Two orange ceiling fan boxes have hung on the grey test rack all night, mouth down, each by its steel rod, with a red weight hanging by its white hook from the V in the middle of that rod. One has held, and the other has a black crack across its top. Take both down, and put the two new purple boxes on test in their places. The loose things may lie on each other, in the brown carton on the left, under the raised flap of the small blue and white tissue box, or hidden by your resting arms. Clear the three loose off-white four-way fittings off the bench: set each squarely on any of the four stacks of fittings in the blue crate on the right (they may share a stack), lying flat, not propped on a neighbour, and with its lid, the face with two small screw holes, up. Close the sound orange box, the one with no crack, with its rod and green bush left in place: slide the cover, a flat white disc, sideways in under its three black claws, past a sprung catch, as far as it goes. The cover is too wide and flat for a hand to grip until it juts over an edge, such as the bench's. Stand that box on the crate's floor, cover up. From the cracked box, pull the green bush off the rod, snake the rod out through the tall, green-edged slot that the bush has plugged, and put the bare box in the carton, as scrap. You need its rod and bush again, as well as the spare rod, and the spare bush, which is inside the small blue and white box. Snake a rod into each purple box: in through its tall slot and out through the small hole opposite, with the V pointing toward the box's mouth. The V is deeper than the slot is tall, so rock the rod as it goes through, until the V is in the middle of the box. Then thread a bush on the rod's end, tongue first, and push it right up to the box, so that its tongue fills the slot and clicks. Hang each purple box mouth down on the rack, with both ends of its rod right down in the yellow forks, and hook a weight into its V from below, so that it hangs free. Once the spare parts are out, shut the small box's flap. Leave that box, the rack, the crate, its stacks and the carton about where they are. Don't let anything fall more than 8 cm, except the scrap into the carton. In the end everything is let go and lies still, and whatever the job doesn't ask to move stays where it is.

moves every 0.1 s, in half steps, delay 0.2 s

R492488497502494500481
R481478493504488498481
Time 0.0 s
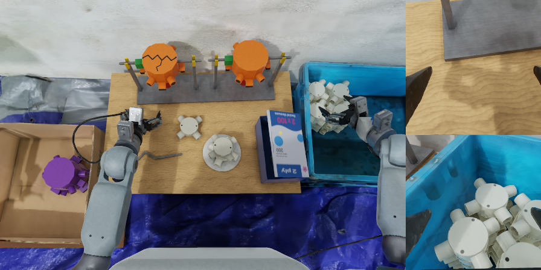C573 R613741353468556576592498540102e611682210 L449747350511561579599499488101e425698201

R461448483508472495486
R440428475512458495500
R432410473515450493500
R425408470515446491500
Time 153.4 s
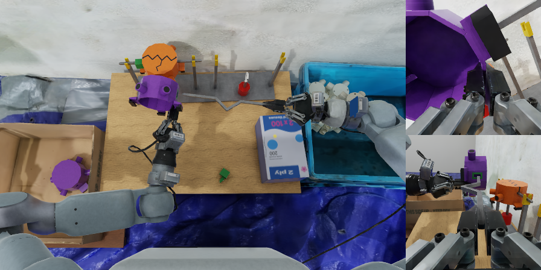C573 R540687328401504517516492598007e635638240 L481697335516495599588545488003e385665248

R486500503
R488500501e498516496
R492498501e498516494
R494502500
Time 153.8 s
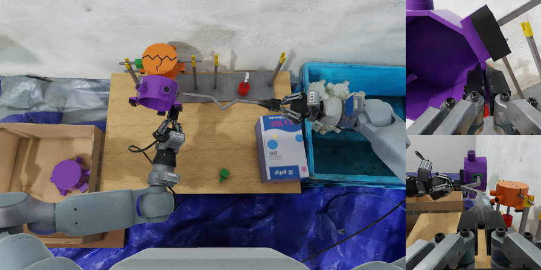C573 R538687328401504517516492598007e635638241 L481697335516495599588545488003e385665248

R494506500
R492506501
R492502503
R490502503
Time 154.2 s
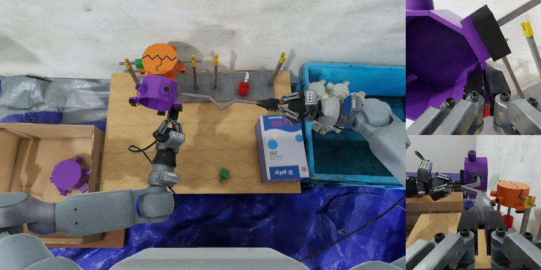C573 R536687328401504516516492598007e634640240 L481697335516495599588545488003e385665248

R486502501
R480502502
R476502502e494520500
R470502504498500502493e490524503
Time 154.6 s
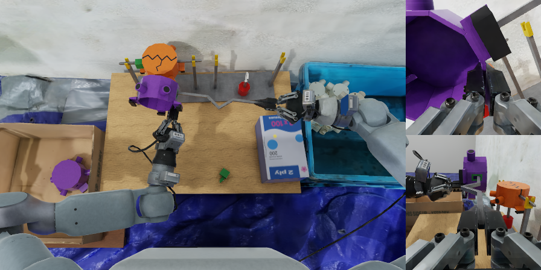C573 R535687329401504517516492598007e634641241 L481697335516495599588545488003e385665248

R466504505
R460504505
R454504506
R452504506
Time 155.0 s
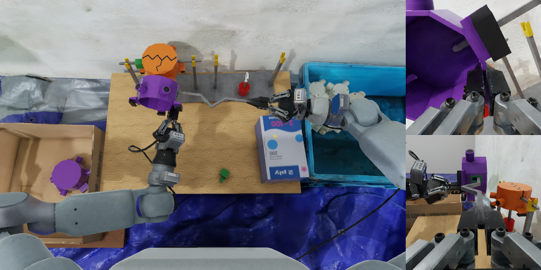C573 R529688330402504517517492598007e633644242 L481697335516495599588545488003e385665248

R454502506
R458502503
R460502501e489522507
R468502499e490520503
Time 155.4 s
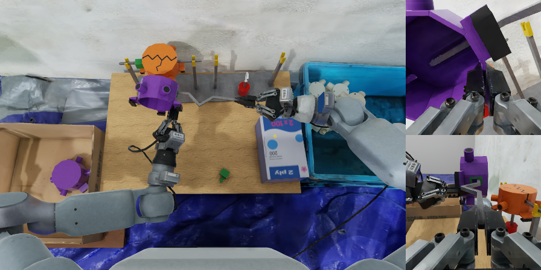C573 R521688332402503517517492598007e631647244 L481697335516495599588545488003e385665248

R474500498498502502494
R482502499
R484502495
R490502497
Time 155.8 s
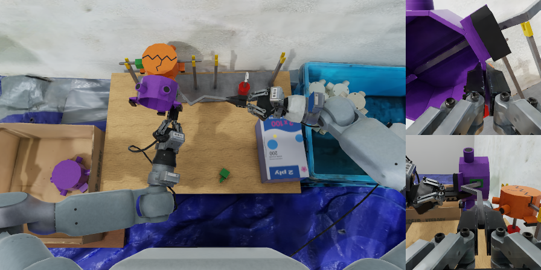C573 R515688332402503518517493598007e629650246 L481697335516495599588545488003e385665248

R494502496
R496502498
R498502498
hold
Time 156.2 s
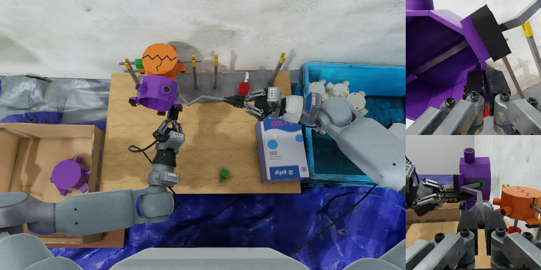C573 R513688332402503518517493598007e629650246 L481697335516495599588545488003e385665248

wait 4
R496500502
R492500505
R491500511498496500494
R491500517
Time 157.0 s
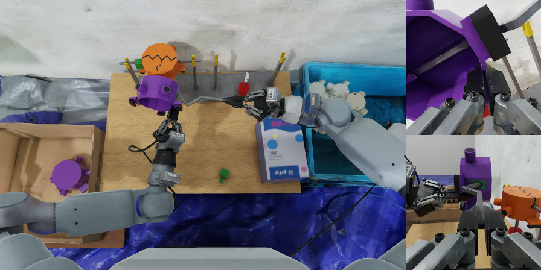C573 R512689332402503517517493598007e628650246 L481697335516495599588545488003e385665248

R494498521500494500494
R496500520500492498494
R496500522500492498494
R494498521500492498494
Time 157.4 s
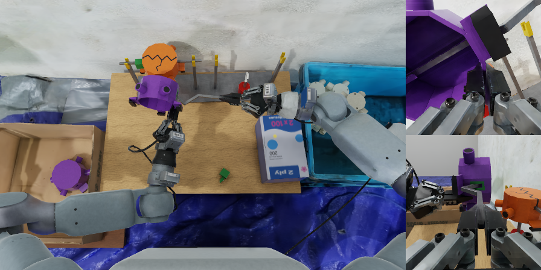C573 R510689334401503514513495599007e626652250 L481697335516495599588545488003e385665248

R497500514
R500500506
hold
hold
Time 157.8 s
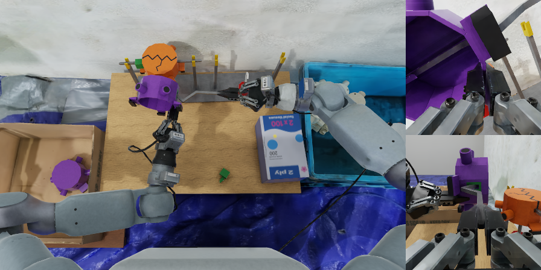C573 R509688337400503509509495599007e622653255 L481697335516495599588545488003e385665248

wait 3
R499500510500498500494
R493500517500494500494
R488500523500490500494
R488500525500490500494
R488500523500490500494
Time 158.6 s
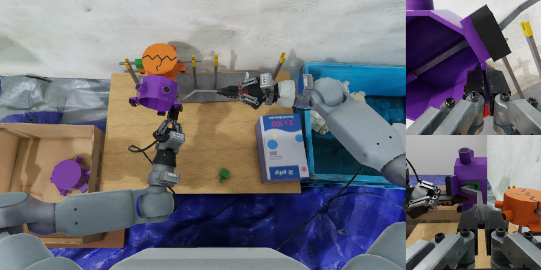C573 R509688339400503506506495600007e620654257 L481697335516495599588545487003e385665248

R488500523500490500494
R486500521500492500494
R485500519498492500494
R487500513
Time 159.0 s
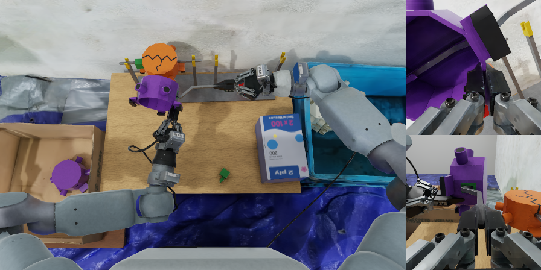C573 R506689343400504498498495600007e614656265 L481697335516495599588545487003e385665248

R489500509
R492500503
R494500500
R492500495500504500494
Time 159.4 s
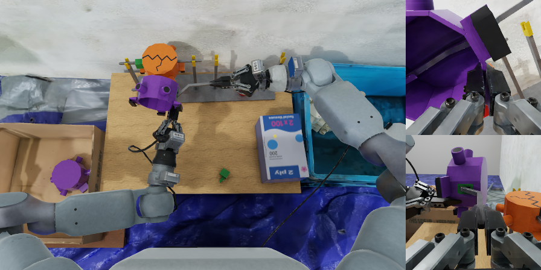C573 R504689344400503495495496600007e610656268 L481697335516495599588545487003e385665248

R489500489502506500494
R491500483500510500494
R488500481500512502494
R486502477500512502494
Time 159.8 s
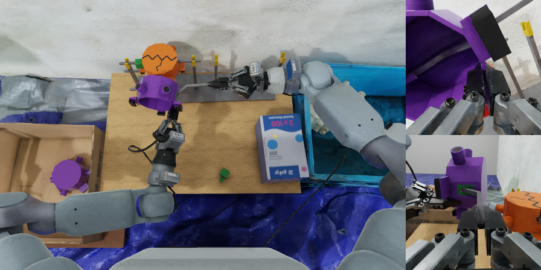C573 R502689343400504498498495600007e612656266 L481697335516495599588545488003e385665248

R486502477500512502494
R486500479500512502494
R486500481500510502494
R486500481500510500494
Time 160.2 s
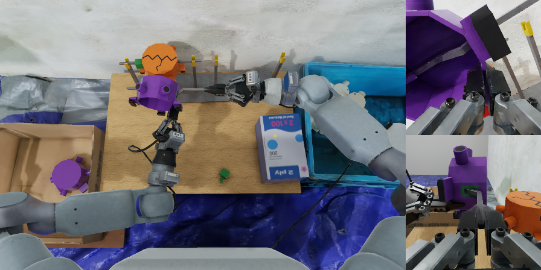C573 R500689340400503507507495600007e617656260 L481697335516495599588545488003e385665248

R484500481500512500494
R485500483500512502494
R485500485500510502494
R486500495500504500494
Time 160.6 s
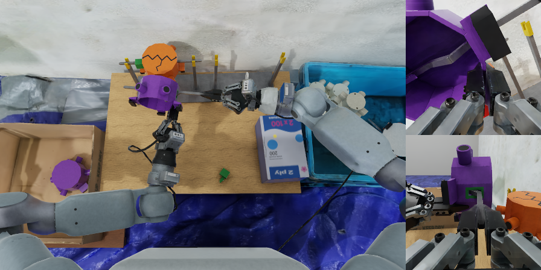C573 R497689336401503515515494599007e620656256 L481697335516495599588545488003e385665248

R484500503500498500494
R483498507
R483498509500496500494
R485500509
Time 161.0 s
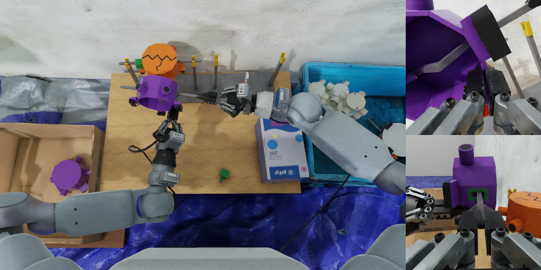C573 R494690336401503517517494598007e620657255 L481697335516495599588545487003e385665248

R485500509
R490500505
R496498504
hold
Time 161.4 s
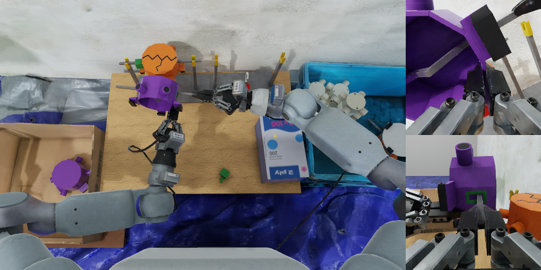C573 R491690337401503515515494599007e618658257 L481697335516495599588545487003e385665248

hold
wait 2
R500498500500498500520
R500498500500498500520
R500500502500500500516
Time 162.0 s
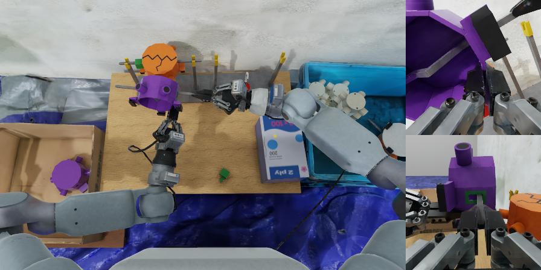C573 R491690337401503515515494599008e618658258 L481697335516495599588545487003e385665248

R500502500500500500505
hold
hold
hold
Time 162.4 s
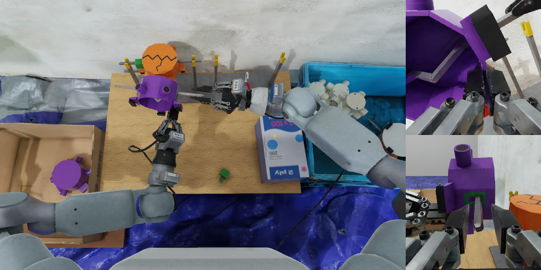C573 R491689337401503515514494599026e618657258 L481697335516495599588545487003e385665248

R508502497
R516500497
R538500495
R552498494
R559512483504494494520
R558526473505486488520
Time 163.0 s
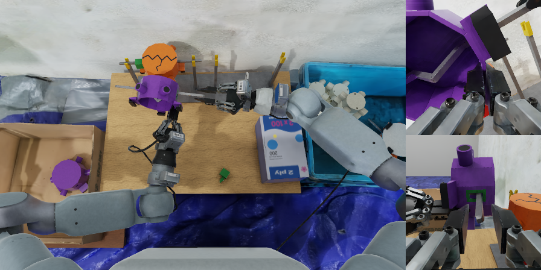C573 R495689336401503514514494599026e619656257 L481697335516495599588545487003e385665248

R553560458512468469514
R546586442517454457500
R540590443518450452500
R537592441518450452500e479488540
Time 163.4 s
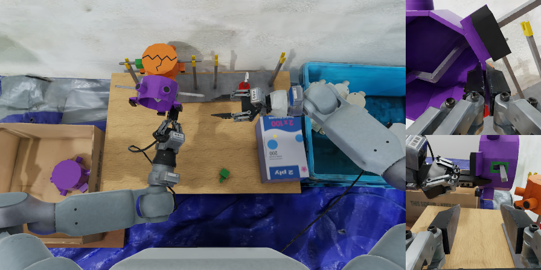C573 R506699327402518497494488599045e622653256 L481697335516495599588545487003e385665248

R535590439520450452500e477488540
R533588437518450454500
R533584435518448454500
R531586433516448455500
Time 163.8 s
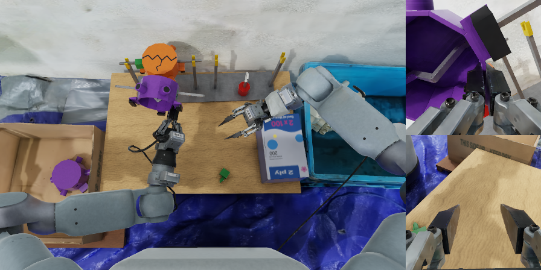C573 R515719314421553468454484587045e618650265 L481697335516495599588545487003e385665248

R525574440515454461500
R522564446513460467500e471474542
R515542461508472477500e479468536
R512526475505482484500
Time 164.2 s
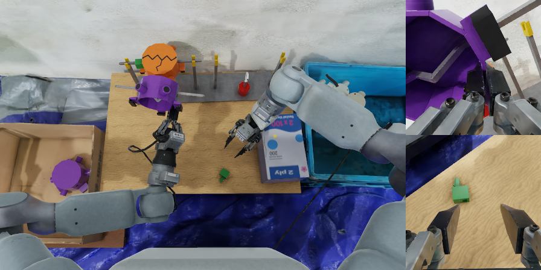C573 R522735304452575455426493567045e612648272 L481697335516495599588545487003e385665248

R509514491503492492500
R502502496
hold
hold
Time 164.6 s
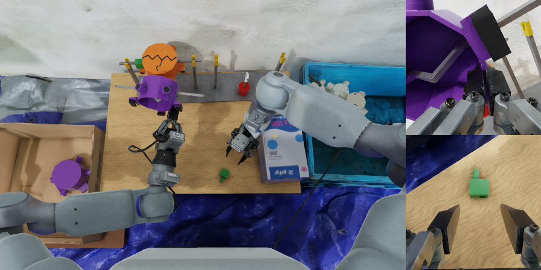C573 R524742298468582453417500556045e609644277 L481697335516495599588545487003e385665248

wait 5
R498508496
R495514492
R488530481
R482544471498502500500e487504509
R479548468e485504511
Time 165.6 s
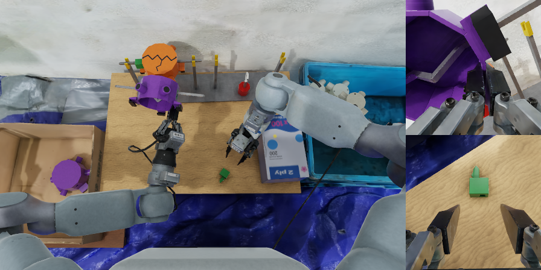C573 R524742298468583454417499556045e609644277 L481697335516495599588545487003e385665248

R488542473
R488536481
R488534479
R491526485
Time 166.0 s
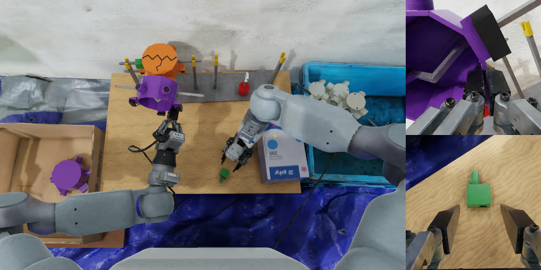C573 R521751293467582454418499557045e607646278 L481697335516495599588545487003e385665248

R493520489
R496512494500500500460
R498506496500500500460
R498502498498500500466
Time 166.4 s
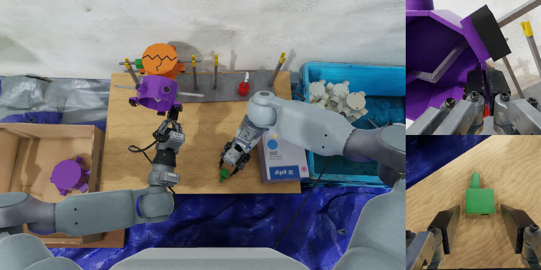C573 R519756291467582453418499557040e606648278 L481697335516495599588545488003e385665248

R498502498498500500472
R498502498500500500472
R500502496500500500472
hold
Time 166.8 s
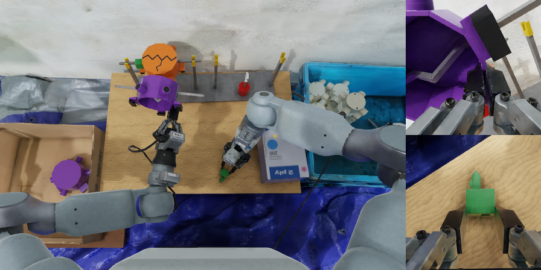C573 R519756291468582453418500557029e605648278 L481697335516495599588545488003e385665248

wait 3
R500492498
R500482498
R500454500
R499430508
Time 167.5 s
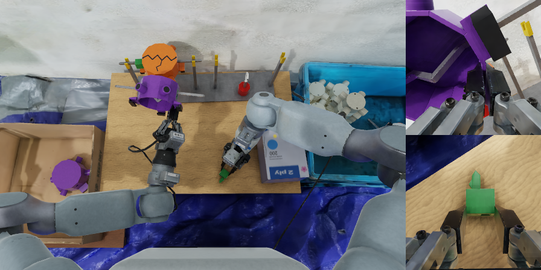C573 R519755290468582453418500557029e606648277 L481697335516495599588545488003e385665248

R497414518502504500490
R498410520504508500490
R500400546506526502490
R501392568506544502490
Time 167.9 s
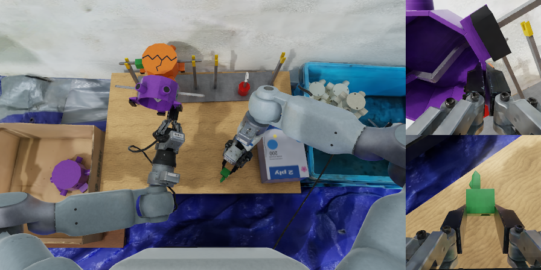C573 R519743290467582453419501559029e610642276 L481697335516495599588545488003e385665248

R505394586508554499490e550444468
R503396588508558499490e545450466
R505396588508558499490
R507396588508558499490
